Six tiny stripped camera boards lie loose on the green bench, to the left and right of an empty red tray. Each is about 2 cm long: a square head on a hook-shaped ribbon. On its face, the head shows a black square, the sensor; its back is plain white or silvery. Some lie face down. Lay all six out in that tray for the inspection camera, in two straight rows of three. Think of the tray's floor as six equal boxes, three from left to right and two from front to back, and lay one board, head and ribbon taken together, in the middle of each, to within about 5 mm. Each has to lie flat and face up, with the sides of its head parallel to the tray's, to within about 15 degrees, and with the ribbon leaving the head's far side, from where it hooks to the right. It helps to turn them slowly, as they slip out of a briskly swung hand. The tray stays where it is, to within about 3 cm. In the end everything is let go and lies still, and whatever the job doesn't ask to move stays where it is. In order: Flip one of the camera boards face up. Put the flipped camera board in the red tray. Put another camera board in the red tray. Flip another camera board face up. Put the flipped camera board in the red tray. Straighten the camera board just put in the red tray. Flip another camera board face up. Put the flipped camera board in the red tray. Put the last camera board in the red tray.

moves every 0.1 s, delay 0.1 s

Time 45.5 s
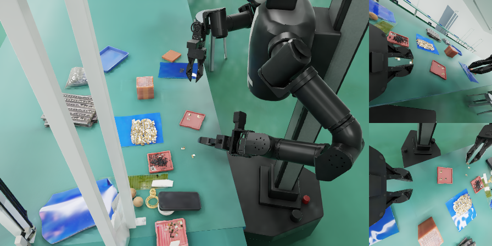C547 R514750558488593465405500532024e599686608 L518760468433554551568572513016e619678391

L501495508471521519490e492500493
L500496506471521518490
L500497505471521518490
L501496506471522517490
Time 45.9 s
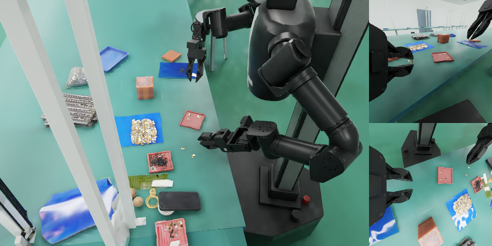C547 R514750558488593465405500532024e599686608 L517759469432558546542581459016e615678388

L502498506470523516490
L501497506470523516490
L501498506469523515490
L501498506469524514490
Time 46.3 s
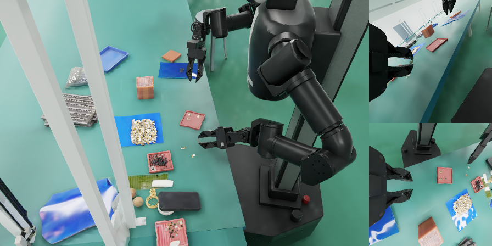C547 R514750558488593465405500532024e599686608 L517759469432562539505557418016e608678383

L500497505470525514490
L500502505471524513490
L501508505471523512490
L501514505479517508490
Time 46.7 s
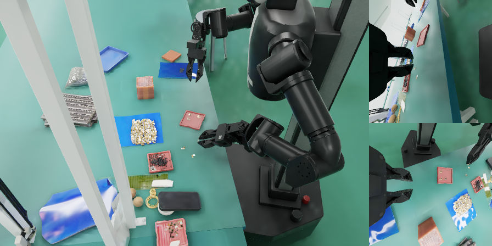C547 R514750558488593465405500532024e599686608 L517761469432565533467513406016e598679380

L501518504486512505490
L502519502493507502490
L502515503498503500490
L505509501500501499517
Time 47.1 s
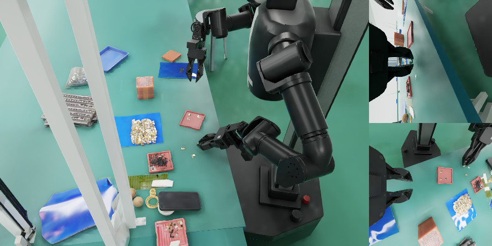C547 R514750558488593465405500532024e599686608 L517767470432565532457500410016e595681380

L508505499500500499517
L511502498500501499514
L512501497500501499506
L509501499
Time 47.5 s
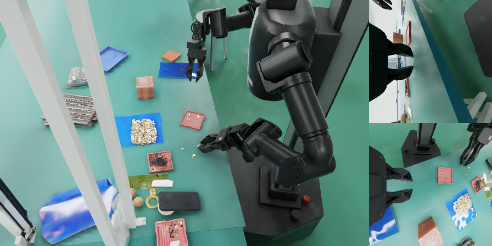C547 R514750558488593465405500532024e599686608 L519768469432565532457500410031e595681380

L505501501
L503500501
L502500501
L502500501
L502500501
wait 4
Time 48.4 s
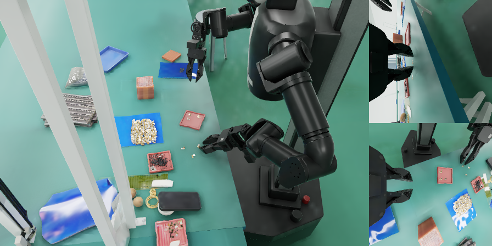C547 R514750558488593465405500532024e599686608 L521768469432566533457500410031e595680380

hold
L500497500
L500494500
L499488500503497495500
L498484499507494491500
L494483499512489484500
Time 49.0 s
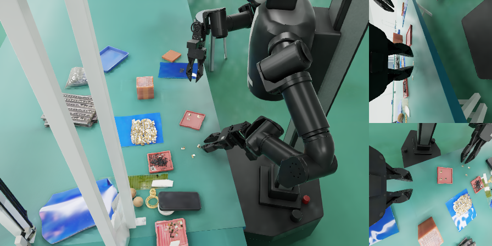C547 R514750558488593465405500532024e599686608 L522765469437570534461509408031e594679378

L494488498515484477500
L490490498515481476500
L489494498515480474500
L489496498514478473500
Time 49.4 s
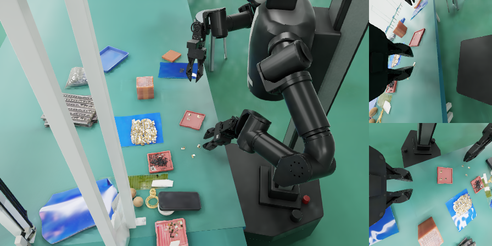C547 R514750558488593465405500532024e599686608 L523763470459583538495539408031e592678378

L486497496511477473500
L489499497509476472500
L488498497507476472500
L489499498506475472500
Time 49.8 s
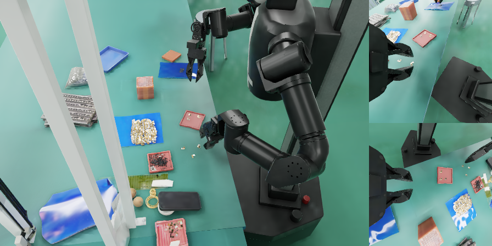C547 R514750558488593465405500532024e599686608 L522762470485590540543543421031e589685382

L489499499504475471500
L492502500502475471500
L492504502501475471500
L495508503500480476500
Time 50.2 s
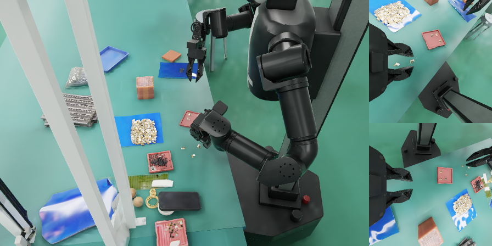C547 R514750558488593465405500532024e599686608 L521763468510590541582516445031e585695391

L494511503500485481500
L497510502500491489500
L497508501499496495500
L500504500e494499498
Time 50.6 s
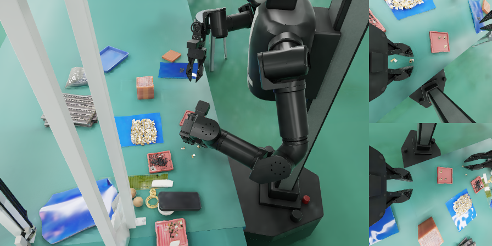C547 R514750558488593465405500532024e599686608 L519767469520588543590501457031e581700397

Le496497496
hold
hold
hold
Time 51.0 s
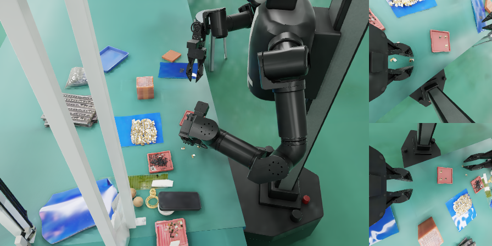C547 R514750558488593465405500532024e599686608 L519767469521588542590500457031e579699397

L497502499500501501500
L495505498500503501500
L497506497
L498506498
L500504499500500500469e495496494
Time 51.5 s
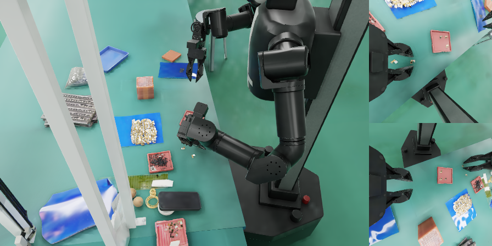C547 R514750558488593465405500532024e599686608 L518769469521588542589501454031e578699397

L501503500500500500469e494495493
L501502498499501500478
L501502499500500499488
L501502499500500499488
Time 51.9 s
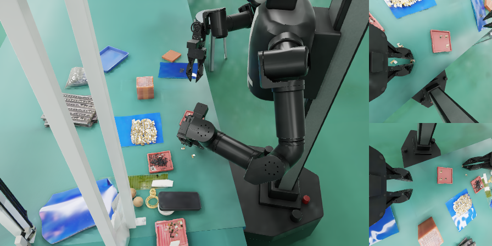C547 R514750558488593465405500532024e599686608 L518769469521588542589501454013e577698395

L500502499499500500488
L500501499
L500501498
L501501498
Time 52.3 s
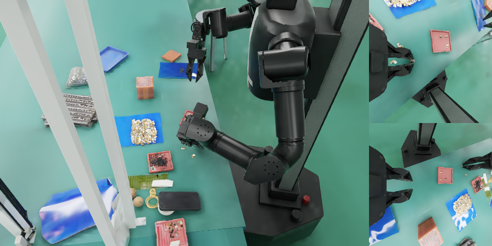C547 R514750558488593465405500532024e599686608 L518769469521588542589501454013e576698395

L501501499
L501498500
L500494500
L500486514501499500490
L498481527501497500490
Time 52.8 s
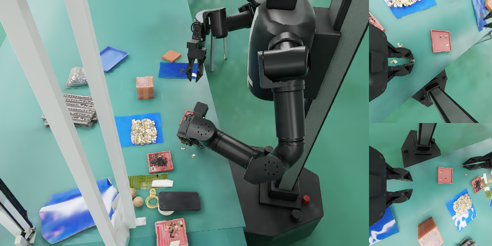C547 R514750558488593465405500532024e599686608 L518767470521589541590500455013e576700398

L497482551501495500490
L496486566501494500490e481519536
L498492574503495500490e479518541
L498499570502495501490
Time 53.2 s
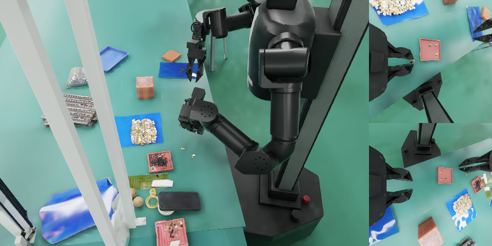C547 R514750558488593465405500532024e599686608 L516763491517589543593500464013e572705409

L500506553501496500490
L502508537
L499509516
L500507507
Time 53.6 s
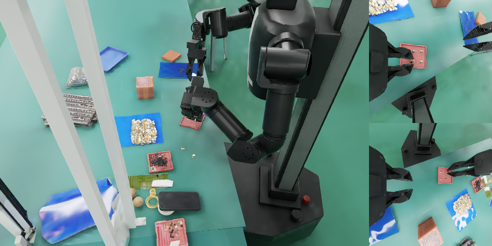C547 R514750558488593465405500532024e599686608 L516766506515589544595500467013e568709420

L500505502e495498495
L501503502e494498494
hold
hold
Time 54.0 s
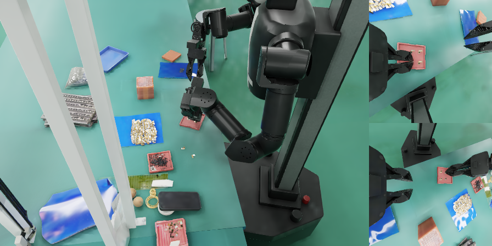C547 R514750558488593465405500532024e599686608 L516767507515588544595500467000e567709419

hold
hold
L500498500
L500495500
L500490499499506503531
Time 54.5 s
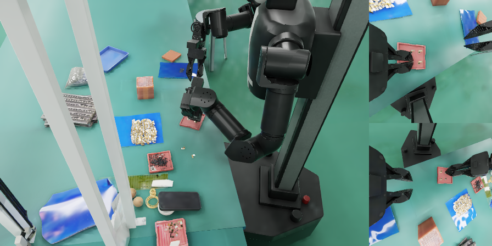C547 R514750558488593465405500532024e599686608 L516767507515588544595500468000e566708419

L500485500498512506531
L499487500497523510526
L499490500496532513511
L498495497494537514500e459483487
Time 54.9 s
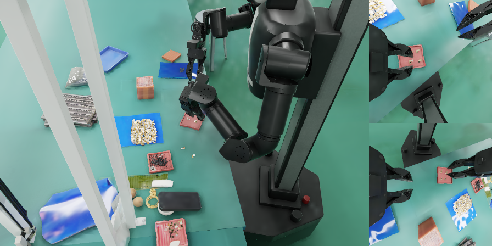C547 R514750558488593465405500532024e599686608 L516762507516592536580510441030e558705416

L498498497493539513500e456481492
L498500496493540511500
L498500496493540510500
L497500496493541508500
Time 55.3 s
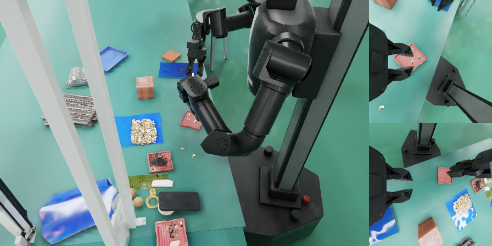C547 R514750558488593465405500532024e599686608 L517762506516597518532512406032e542699416

L497500497493541506500
L496501499494540503500
L497503500494540502500e459474531
L496506499494533501500e464475530
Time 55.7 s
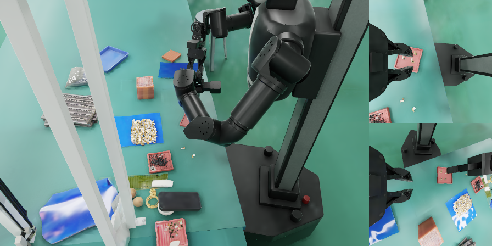C547 R514750558488593465405500532024e599686608 L517763504517599501474505404032e529692424

L496508499495527500500
L498508499497515500500
L499505501499506500500
L500503501e494493503
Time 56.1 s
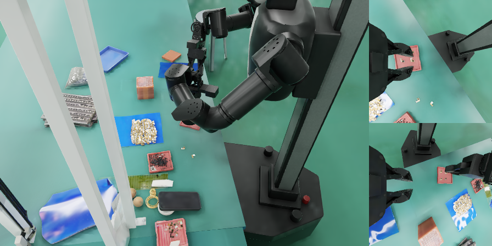C547 R514750558488593465405500532024e599686608 L516766504516598492451501413032e521686432

Le494493502
hold
hold
hold
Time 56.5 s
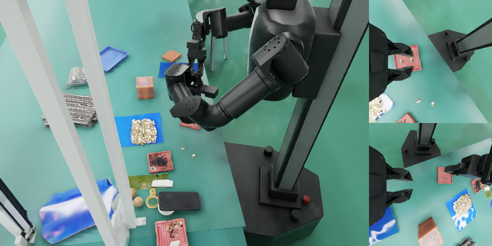C547 R514750558488593465405500532024e599686608 L516766504515598492451501413032e520684433

hold
L501497501
L501495501
L500492501501493501500
L499490501502486502500
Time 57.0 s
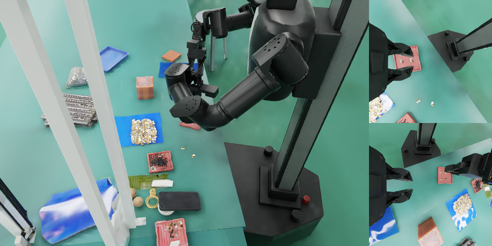C547 R514750558488593465405500532024e599686608 L516765504515599493454501411032e521685430

L501492500504475501500e509502469
L502494501506466501500e516506463
L501497498506461499500
L504498500507460496500
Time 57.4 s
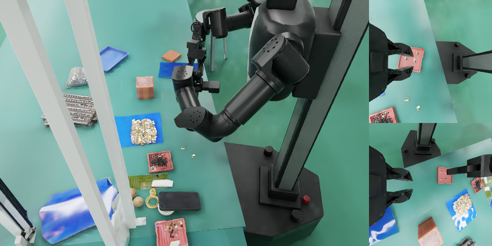C547 R514750558488593465405500532024e599686608 L515762505514599506499507400032e526687419

L503499501507459495500
L504499501507459494500
L504499501507460491500
L503499501508460489500
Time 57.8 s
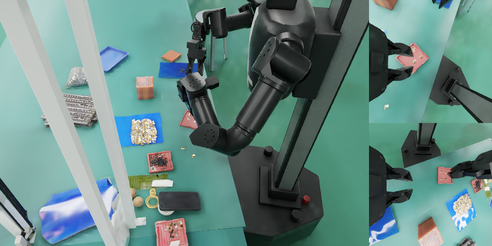C547 R514750558488593465405500532024e599686608 L515762505514596524556512418032e539694410

L502500502508460487500
L503503501507462486500
L502505503506469488500e535519508
L502507503506476489500e531516509
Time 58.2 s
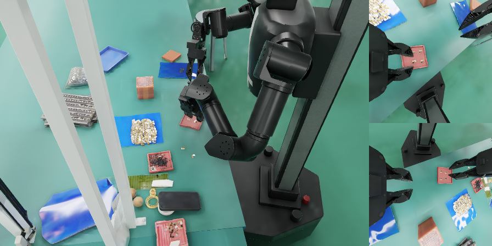C547 R514750558488593465405500532024e599686608 L515764505513591540591505459032e551700409

L501506503504486493500
L499505500501493497500
L499502501
hold
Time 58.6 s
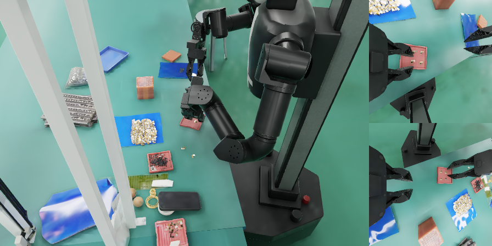C547 R514750558488593465405500532024e599686608 L516766505513589545596500472032e557703411

hold
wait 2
L501503501501501500500
L502506501501502500500
L502506499
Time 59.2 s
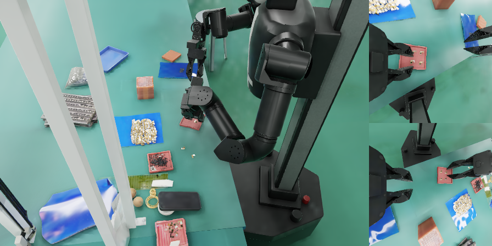C547 R514750558488593465405500532024e599686608 L516767506514588545596500470032e557704411

L500505499
L500503499499500500469
L500502499500500500469
L501501500500501500478
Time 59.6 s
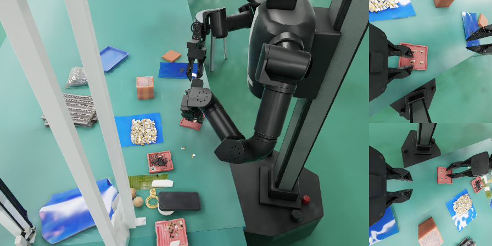C547 R514750558488593465405500532024e599686608 L516768506514588545596500470013e557704411

L501501499500500500488
L500501499499500500488
L500501499499500500488
hold
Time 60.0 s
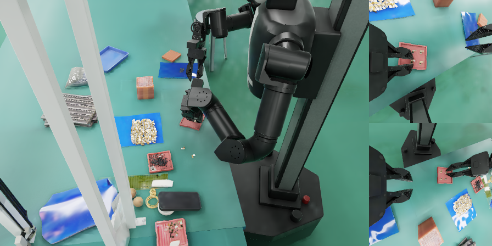C547 R514750558488593465405500532024e599686608 L516768506514588545595501470013e557704411

hold
hold
L501498500
L501495500
L501495502500502500490
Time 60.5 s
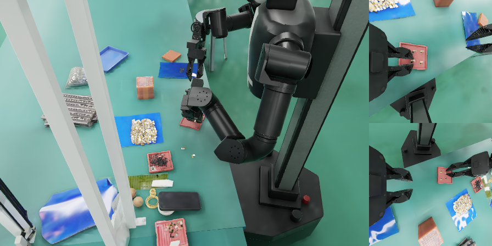C547 R514750558488593465405500532024e599686608 L516768505514589544596500471013e557704411

L500495505501503500490
L500497505
L500499503
L501500503
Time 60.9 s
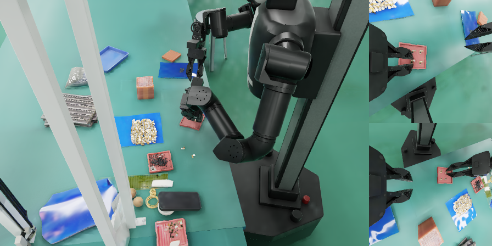C547 R514750558488593465405500532024e599686608 L516767506515588544595500468013e556703411

L500502502
L500501503
L501499502
L501499502
